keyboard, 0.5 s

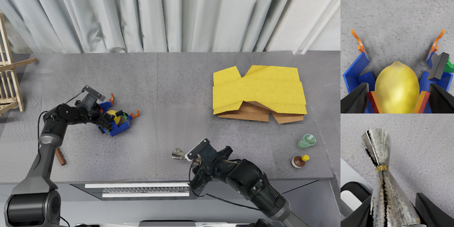R 88 702 197, -33 86 39, 73 -2 68, 42. L -250 764 409, 34 81 48, 81 1 -59, 61. Camera 864, 0 88 47, 100 0 0

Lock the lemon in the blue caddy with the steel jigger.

R> x10 L> x1
